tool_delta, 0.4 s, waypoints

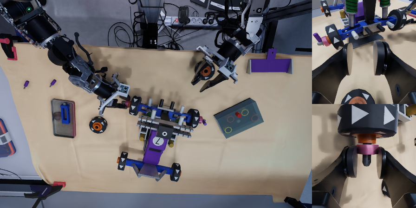R -128 605 -216, 52 54 -66, -25 -65 -72, 28. L 126 547 -132, -62 4 -78, -78 1 62, 29. Camera 679, -2 94 -34, 100 2 0

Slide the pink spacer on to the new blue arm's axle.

R502500502500500500472 L500500500500500500501
